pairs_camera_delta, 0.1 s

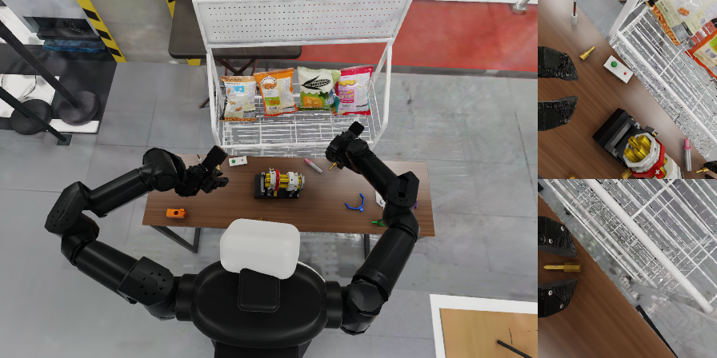R 284 -68 1401, 13 22 97, 75 62 -24, 29. L -171 -9 1219, 26 -5 97, 71 69 -15, 20. Camera 1327, -1 -35 -94

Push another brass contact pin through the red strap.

R: position x=+0 y=+0 z=+1 rotation rx=+0.0 ry=+0.1 rz=+0.6 grip=-29 | L: position x=+0 y=+0 z=+0 grip=+1
